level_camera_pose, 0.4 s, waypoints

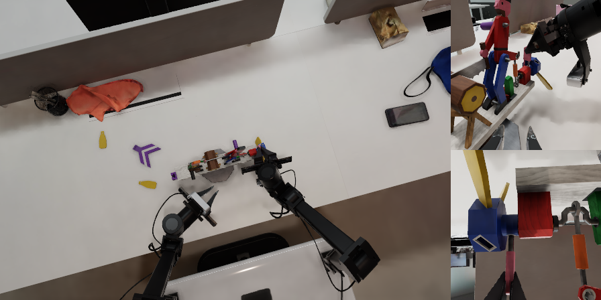R 120 1207 201, -22 58 78, -97 -4 -24, 6. L -40 1198 56, 70 16 70, 71 -1 -71, 19. Camera 1353, 0 99 16, 100 0 0
R530802300478558578403496476006 L490800264570516570571499429019

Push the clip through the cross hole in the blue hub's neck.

R530804300479561576403497476000 L490800264569516570571499430020
